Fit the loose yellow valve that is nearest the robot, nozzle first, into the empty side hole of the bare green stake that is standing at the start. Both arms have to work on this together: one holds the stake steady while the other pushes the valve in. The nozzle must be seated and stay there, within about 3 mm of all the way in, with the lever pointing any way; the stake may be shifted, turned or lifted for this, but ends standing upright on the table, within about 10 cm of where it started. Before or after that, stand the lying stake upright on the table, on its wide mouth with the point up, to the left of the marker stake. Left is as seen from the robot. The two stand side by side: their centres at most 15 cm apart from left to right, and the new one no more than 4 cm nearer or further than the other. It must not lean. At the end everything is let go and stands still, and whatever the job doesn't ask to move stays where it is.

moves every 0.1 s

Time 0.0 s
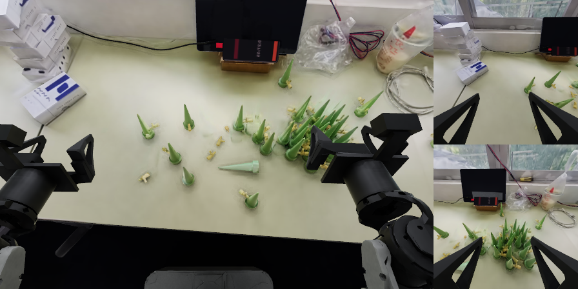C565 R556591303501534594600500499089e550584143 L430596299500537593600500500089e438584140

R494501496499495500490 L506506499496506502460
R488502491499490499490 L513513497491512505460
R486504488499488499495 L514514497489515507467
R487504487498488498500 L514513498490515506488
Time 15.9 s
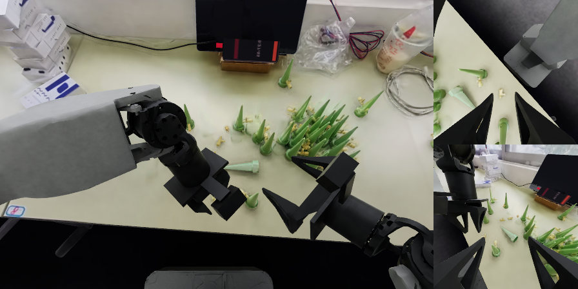C565 R528597282435542564570500571079e592574142 L501614272537586464430501429039e383554245

L481497501498484496500
L477499496495482496500
L471503498496481497500e470500463
L474503500497481496500e473500462
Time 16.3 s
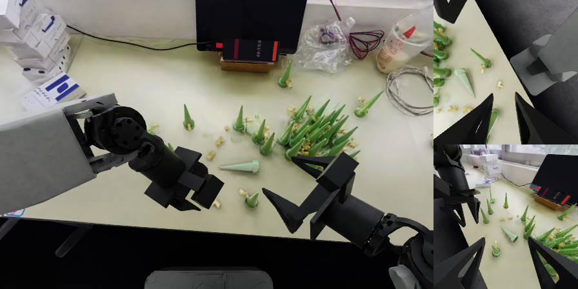C565 R528597282435542564570500571079e592574142 L494612274550582473449504414039e374553235

L475502496496482496500
L476504494495483496500
L477505498496482496500
R488503493499501500464 L480505501497482495500
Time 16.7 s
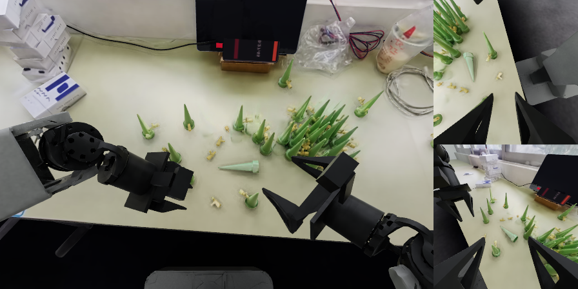C565 R528597282436542564571500571073e591574142 L486612275563576487476504403039e364552220

R475507487499502500464 L482507501498483495500
R478505488499501500477 L489507497498490497500
R478505487498502501500 L491508498498490496519
R476507487499503499500 L491506504499486494519
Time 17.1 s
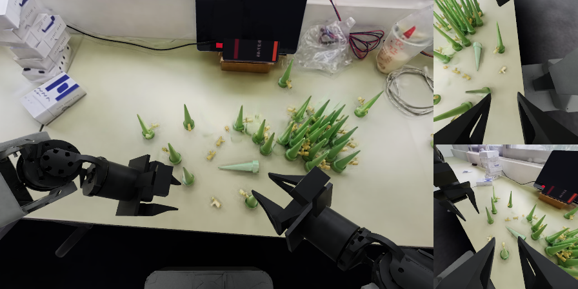C565 R519599278438544565572499569042e587574139 L481614277570572499495504400052e360551212

R479505488 L493505503499489496510
R479510488498502501500 L491511499498490496500
R480517489499504500500 L494510504499486493500
R482512490 L495507503500490495500
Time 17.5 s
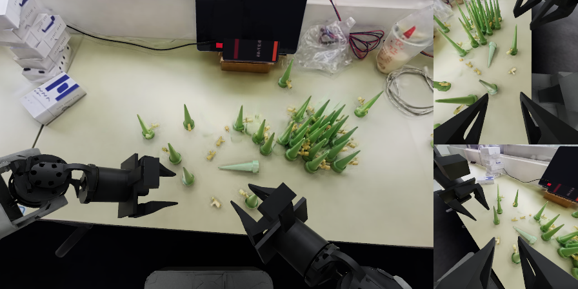C565 R510603273440545566574500567042e582575136 L479616279574566512512504401057e358552205

R486520492 L496512500499491495500e502508482
R491528496499502499500 L496513506500487493500e504510479
R493523497 L497511506500489495500
R494520499 L501513497498492495500
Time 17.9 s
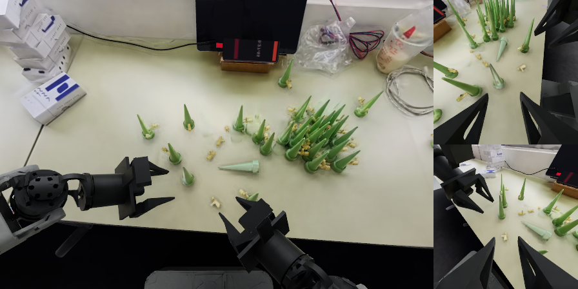C565 R506612270441547566575500566042e578575134 L476620283575562523526505404057e359554199

R497520502501502501500 L502509502500491494500
R498524502 L500507507501489494500
R497516499 L499507502500494497500
R497510500 L500505500499496497500
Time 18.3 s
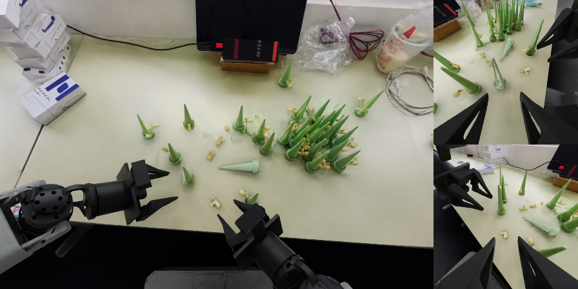C565 R506620271442546567576500565042e576576134 L476623283576556532537503407057e360556195

R498509501 L501504503500495496500
R498511501 L500503505500494496500
R498510500 L500504502500496498500
R498507501500501501500 L501504500500497498500
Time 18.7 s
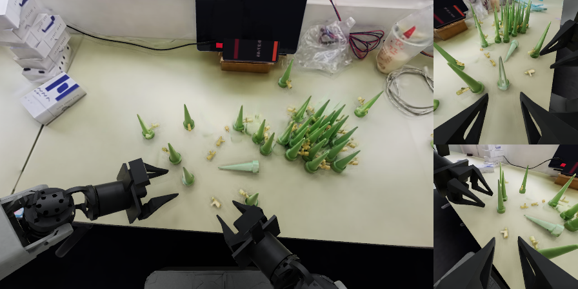C565 R505623271442546568576500565042e575576135 L476624285576553537543502410057e361557193

R498506502 L501503502500496498500
R498507501 L501503501500496498500
R498507500 L500503501500497497500
R499505500 L500502501500498498500
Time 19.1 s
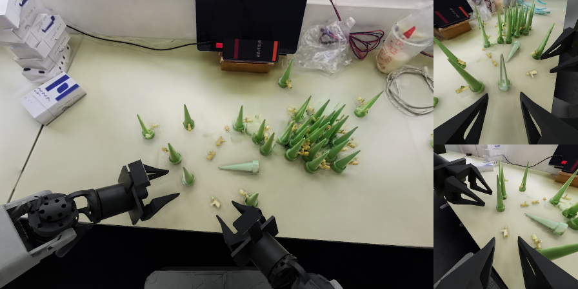C565 R505626271442545568576500565042e574577135 L476625285576551541546501411057e362558192

R498502501
R498500501
R499499501
hold
hold
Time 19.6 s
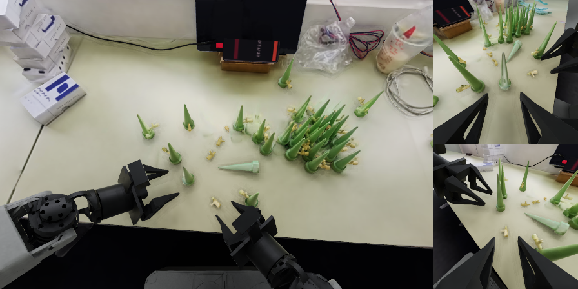C565 R505626271442545568576500565042e574577135 L476625286576551541547501412057e362559192

R493505507500501500490 L508505504
R489509512500501500490 L514509507
R488508515500500500493 L517510508
R494503511 L511505505
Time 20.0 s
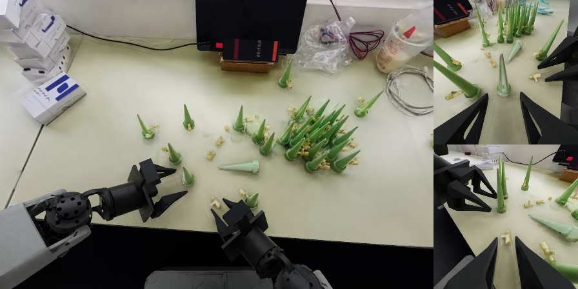C565 R501629275443545568577500564032e571579138 L481628287576550541548500412057e366563193

R498503506 L508504505500500500495
R499505502 L507505504500500500495
R499506501 L506506505
R499504501 L507503503
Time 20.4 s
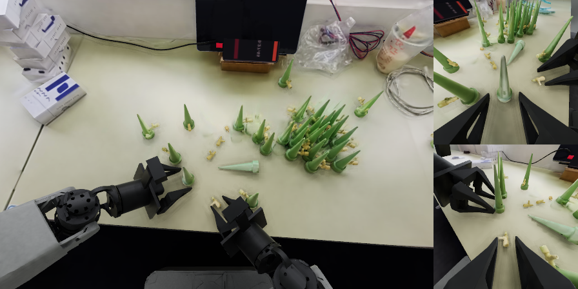C565 R501631276443546568577500564032e570580140 L483630289576550542548500412052e369565194

R499502501 L507503502
R499502501 L505504503
R499502501 L505505504
R499502501 L506504504
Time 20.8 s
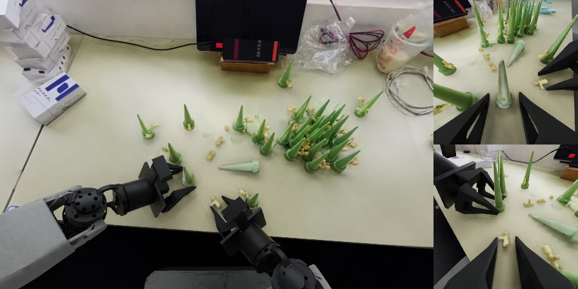C565 R501632276443546568577500564032e570581140 L485631290576550542548500412052e371567195

L504502502
hold
hold
hold
R500501499
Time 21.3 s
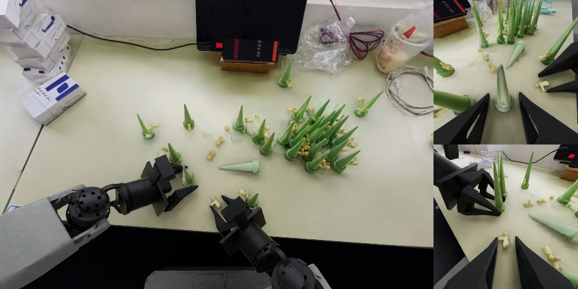C565 R501632276443545568577500564032e570581140 L486631291576550542548500412052e372567196

hold
R500501499499501500468 L499500501500500501460
R501501499499500500468 L499500501500500501460
R500500499500500500482 L500499500500500500462
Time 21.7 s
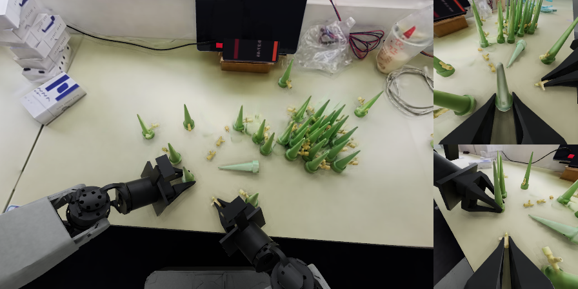C565 R501632276443545569577500564008e569581140 L486632291576550542548500412028e372567196

R501500500500500500493 L500500500500500500473
R501500500500500500493 L500500500500500500473
R501500500500500500493 L500500500500500500473
R499495500 L500496497500508500490
R498490500500498500493 L500493494500517500490
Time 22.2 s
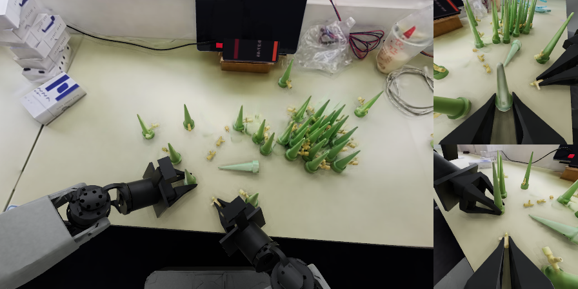C565 R500631276443545568577500564008e569581140 L488631287579550534540499408028e371567198

R495491501500497501493 L498493497501520500490
R493493502501496501493 L493496505502518501490
R493497503501495500493 L495497503502518501490
R494498504501494500493 L498498499502519500490
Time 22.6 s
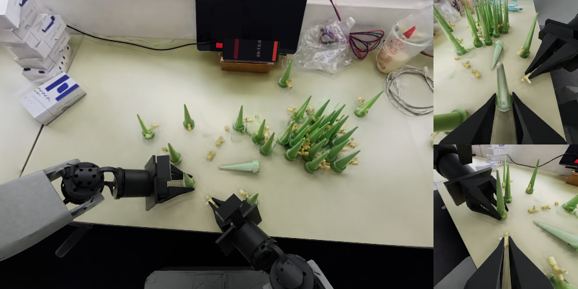C565 R497629276438544565573501568008e571581142 L486630286586550511513500401028e370564206

R495497504501495500493 L499499498501519500490
R495497504501495500493 L499500499501519500490
R495498502501497500493 L501497503501511500490
R497499502501498500493 L503499505501505499490
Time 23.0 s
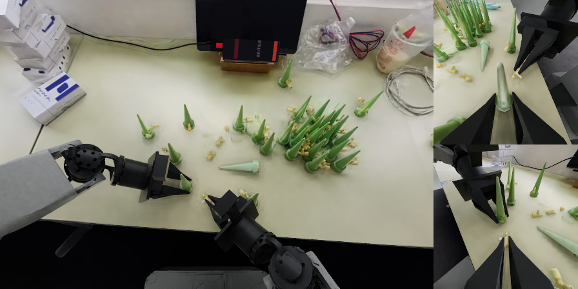C565 R495628277435544562569500572008e572582145 L485630285586551493492500400028e371563213

R497499501500497500493 L502504500501506499490e508505504
R495499501500496501493 L501507497500507500490
R498498503 L502504499500503500490
R500499502 L502501501
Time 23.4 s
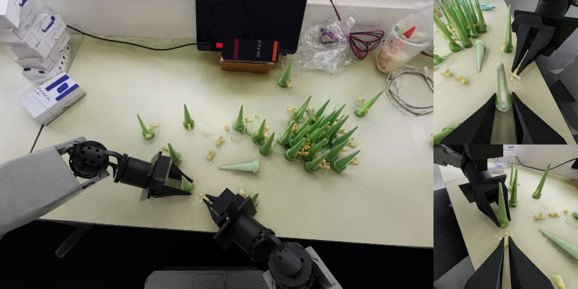C565 R494628278433544560567501574008e573583147 L486632284585551488486500401028e373564214

hold
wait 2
R497499501
R494499502500498500493
R493498504
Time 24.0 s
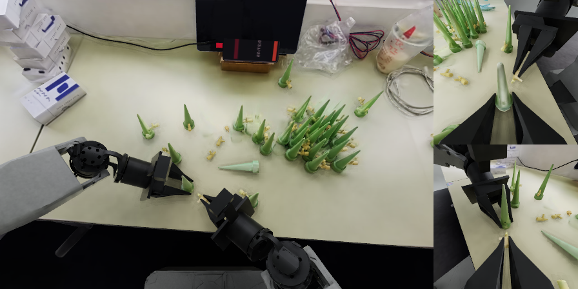C565 R492628278431543559565501576008e573583148 L486632284586550488485501401028e373564214

R494497506501498500493
R494498505
R494499504500498500493
R497500502
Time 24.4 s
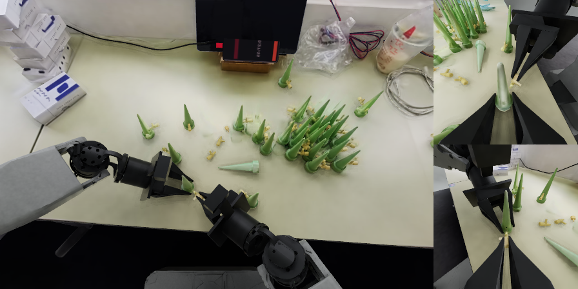C565 R490627279430543557564501577008e573584150 L486632284586550488485501401028e373564214

R499500502
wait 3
R499500502
R497499503
R496499504
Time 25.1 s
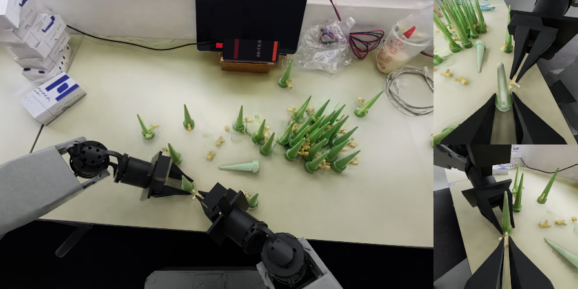C565 R490627280430543557563501578008e573585151 L486632284586550488485501401028e373564214

R496499503
R496499503
R497499503
R497499503
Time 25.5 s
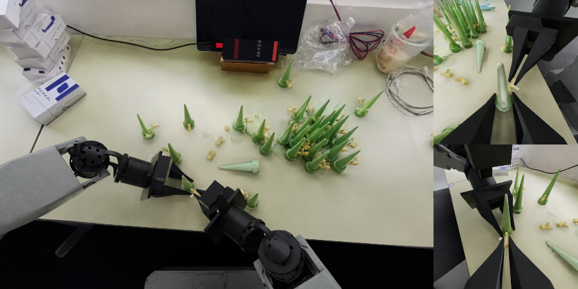C565 R489627280430543557563501578008e572585152 L486632284586550488485501401028e373564214

R497498503
R498499501
R498499501
R498499500
hold
hold
R499498501
R499497500
R499498500
R499499501
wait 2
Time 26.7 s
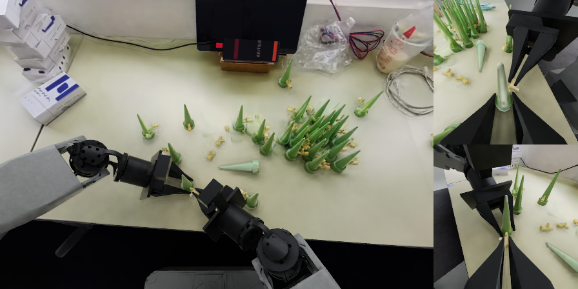C565 R488627281430543557563501577008e571585152 L486632285585551488486501401028e373564214

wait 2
R500498500
R501498500
R501498500
R501498500
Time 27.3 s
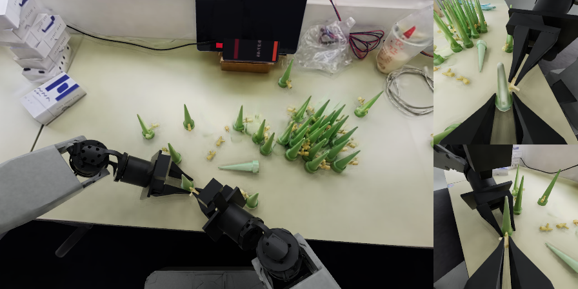C565 R488627281430544557563501577008e571585153 L486632285585551488486501401028e373564214

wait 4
R501501501
R500501502
R500501502
R500501503
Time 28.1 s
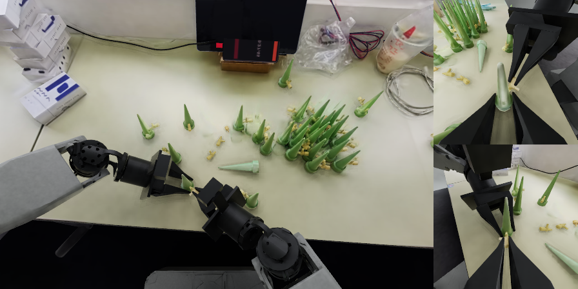C565 R488626281430544557563501577008e571586153 L486632285585551488486501401028e373564214

R500501502
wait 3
R498500503
R495500504
R494500505
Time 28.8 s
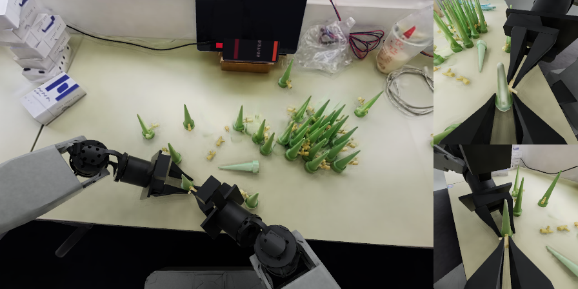C565 R487627282430543557563501578008e571586154 L486632285585551488486501401028e373564214

R495500504
R495500504
R495500503 L500501498
R496500502 L501501497
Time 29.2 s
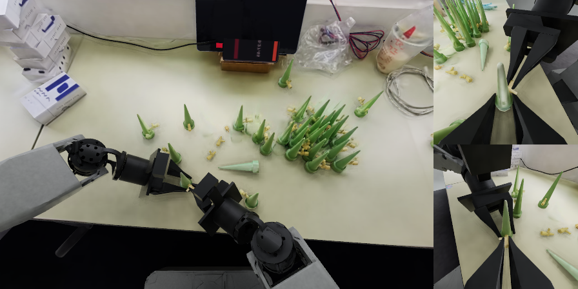C565 R486627283430543557563501577008e570587155 L485632286585551489487501401028e373564215

R497500501 L502501496
R497500501 L502501496
R497500501 L502500497
R498499501 L502500497
R498500500 L502501496
R497500500 L502501497
R498500500 L502500497
R498499500 L502500497
R498500500 L502500497
L502500497
R498499500 L502501497
R498500500 L502500497
R497500501 L502500497
R496499501 L502500497
R495499502 L502500497
R495499502 L502500497
R496499502 L502500496
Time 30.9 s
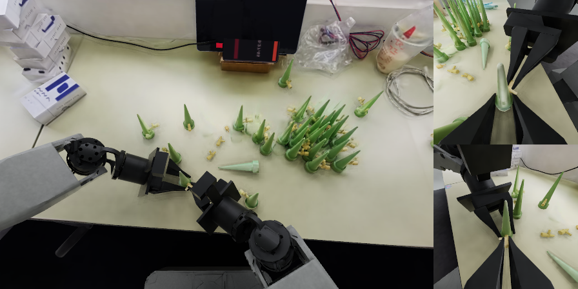C565 R485627284430544557563500577008e569587155 L484632287585551490487502401028e373564215

R496499501 L503501496
R497499501 L503501495
R497499501 L503501495
R497499500 L504500495
R497499500 L504500495
R497499500 L503501495
R497499500 L503500495
R497499500 L503501495
R497499500 L504501495
R497499500 L504500495
R497499500 L503501495
R497499500 L503501495
R499499499 L504500495
R502500497 L503500495
R503500495 L503501495
R503500495500500500540 L503500495
R503501496500500500540 L503500495
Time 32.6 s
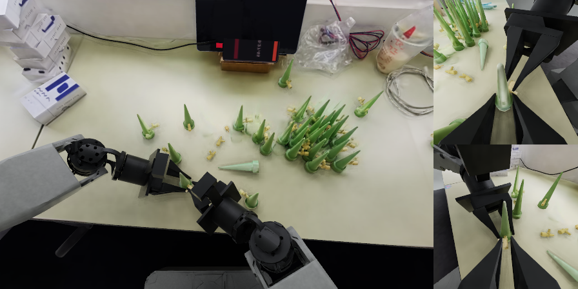C565 R486627284431544557564500577015e569587155 L484632286585551489486501401028e373564215

R502501498500500500532 L502501499
R497502494499498500512
R495501493 L501500502
R495501493 L501500502
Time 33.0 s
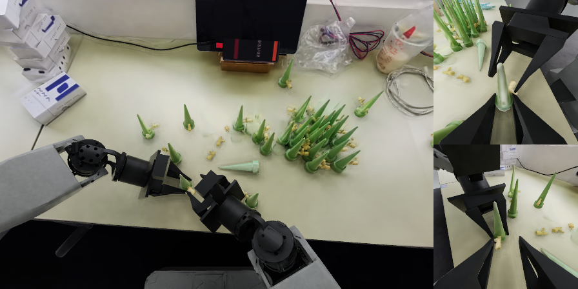C565 R487626285432544559565499576045e570587155 L485632285585551488485501401028e373564214

R495501494 L501500502
R497501496 L501500502
R499501497 L501500502
L501500502
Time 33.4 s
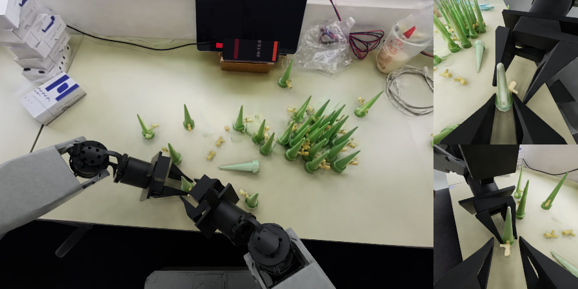C565 R484626282429543555562501579046e570587155 L486632283585550487484500401028e373564214

R507501505 L499500505
R508500506 L495500509
R505500504 L495500508
R503500502 L496499505
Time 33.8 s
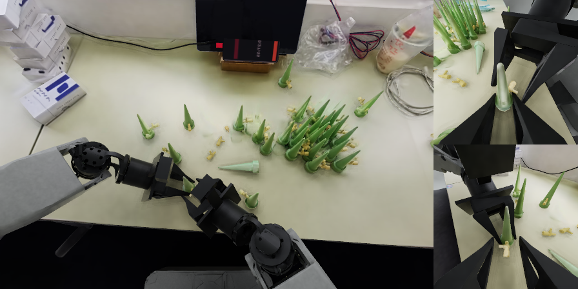C565 R486627283430544557563500578046e570586154 L487632284586550487485501401028e374565214

L498499504
L499500502
hold
R502500499501501502500
R504500497502501503500
R506501495502502503500
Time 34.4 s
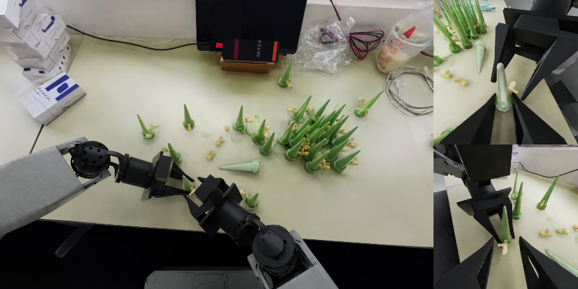C565 R486626283430541558564500577046e570586154 L486632284586550488486501401028e374565214

R505502493501501502500
R503503493501501502491
R503504495502501502491
R503503497501501501494
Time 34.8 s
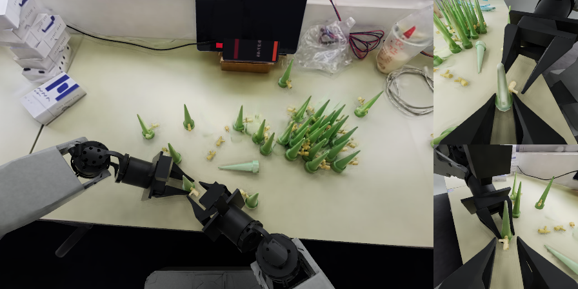C565 R488626282430537561565500576038e570585151 L486632284586550488486501401028e374565214

R501503498
hold
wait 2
R500502499503500504500
R500503499506500507500
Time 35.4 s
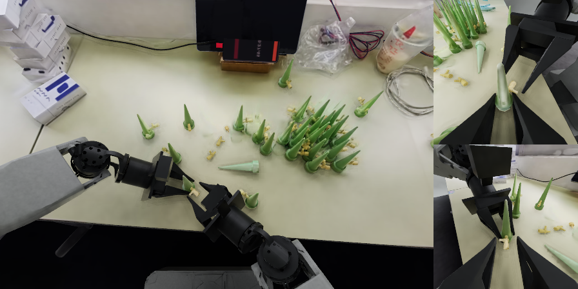C565 R488626281429534562565500576038e570585150 L486632284586550488486501401028e374565214

R501505498503500505462
R501505497500500501462
R499500499500500500477
R499499500500500500492
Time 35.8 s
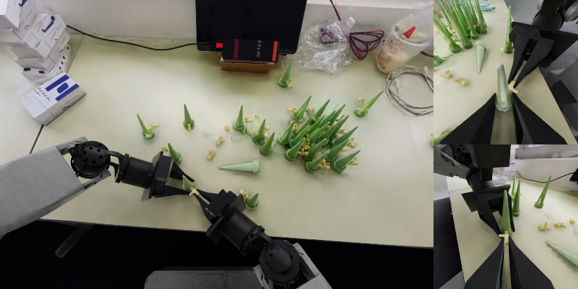C565 R489628281428530562566500575008e570585150 L486632284586550488486501401028e374565214

R499498500500500501492
R499498500500500501492
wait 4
L500500500500500500514
L500500500500500500508
L500500500500500500506
hold
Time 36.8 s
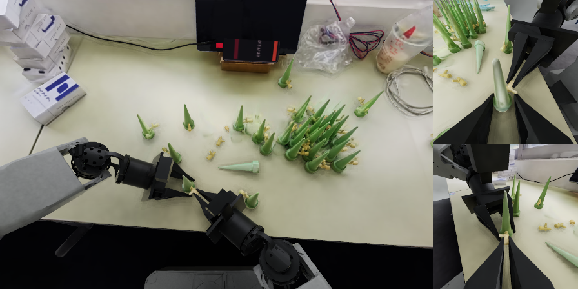C565 R489628281428530563566501575008e570585150 L486632284586550488485501401035e374565214

L500498502
hold
L498499501500505500500
L495500501500510500500
L497499504501507500465
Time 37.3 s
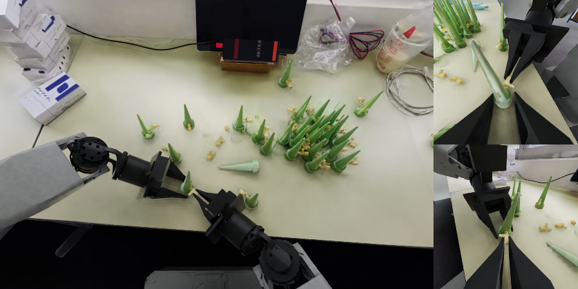C565 R489628281428530562566501576008e570585150 L484632284584551481478500403033e374564216

L501499505501502500465
L503498502500500499471
L503499499500500499471
L503499500500500499471
R499500500496499495493 L503499500
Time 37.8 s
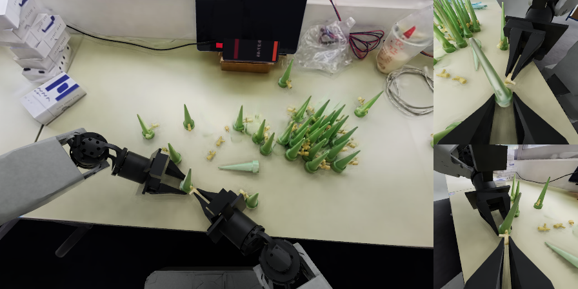C565 R489628281428531563566501575008e570585150 L484632285583551480476500403030e374564217

R500499500492499491493 L503499500
R499498499491499489493 L502499500
R498496500492499490493 L502499500
R499497500495500494493 L502499500
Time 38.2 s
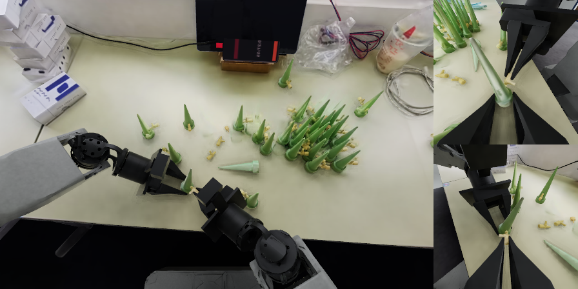C565 R489627281434547558566501575008e570585151 L484632285584551480476500403030e374564218

R499498499
hold
R499501498
R499501498
R499501498
R499501498
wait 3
R500501500 L500501500
R500503500
L500501500500500500514
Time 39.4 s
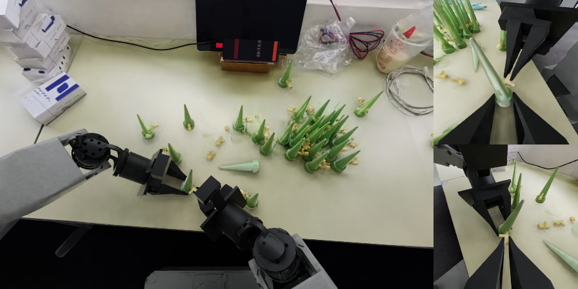C565 R489627281434548558566500575008e570585152 L484632284584551480476500403030e374564218

L500500500500500500513
L500500501500500500511
R502500502
R502500502
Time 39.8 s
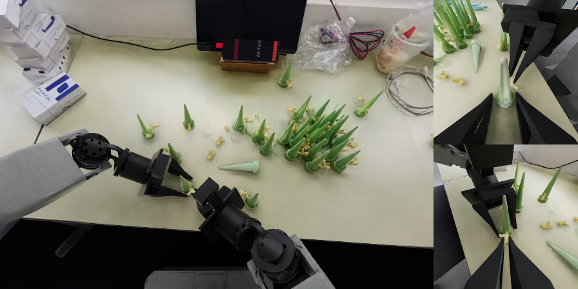C565 R488627280433548557565501576008e570585152 L485632285584551480476501403041e375564218

R502500502
R501499502
R500500500
R498501499 L499499500
R497502498
R497503498
R498502498
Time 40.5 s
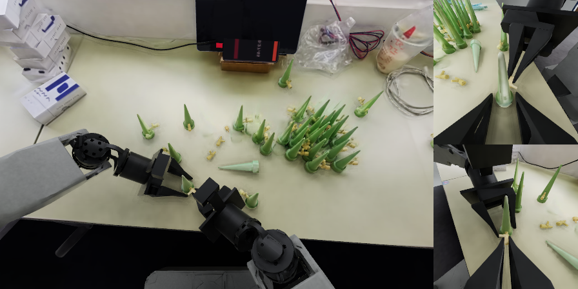C565 R488627281434548558566500575008e570585152 L485632285584551480477501403041e375564218

R499502498
R499501498
R499501498
R499501498
R499501499
R499501499
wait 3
L500500498500500500493
L499500498500500500493
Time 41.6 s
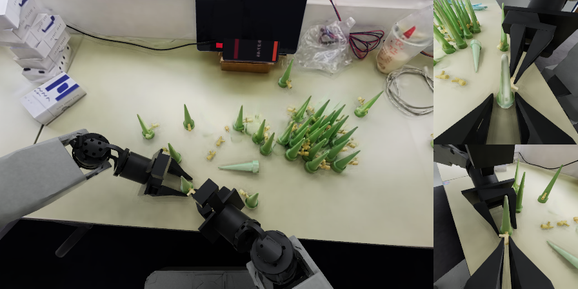C565 R488627280434547558566500575008e570585152 L485632285584551480477500403038e375564218

hold
hold
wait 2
L498500498
L497500498
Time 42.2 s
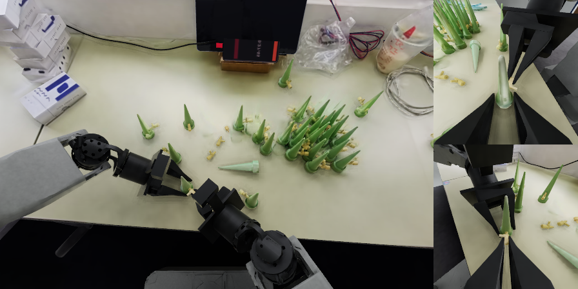C565 R488627280434548558566500575008e570585152 L484632284584551480476500403034e374564217

L498500499500500500494
L499500500500500500494
hold
hold
